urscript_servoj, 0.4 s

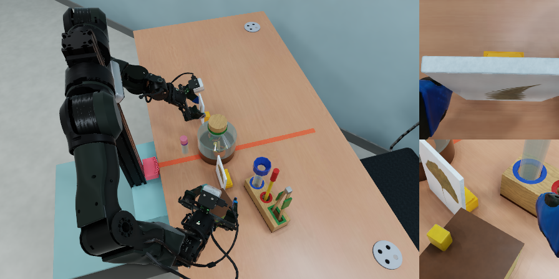R joints 3 75 -56 75 38 26 48, 240 -243 172, 63 69 -34, 74 -67 0, 80. L joints 8 -29 32 99 -28 32 29, 283 138 92, 71 -1 -70, -1 -100 1, 63. Camera 122 -561 922, 15 55 -82, 96 -27 0
servoj([0.0453, 1.3071, -0.9687, 1.3163, 0.6713, 0.4494, 0.8414]) # right
rq_move(34) # right
servoj([0.1325, -0.4986, 0.5530, 1.7333, -0.4940, 0.5610, 0.4991]) # left
rq_move(80) # left

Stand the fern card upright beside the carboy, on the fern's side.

rq_move(32) # right
servoj([0.1594, -0.4137, 0.5016, 1.6801, -0.4145, 0.5033, 0.4994]) # left
rq_move(193) # left
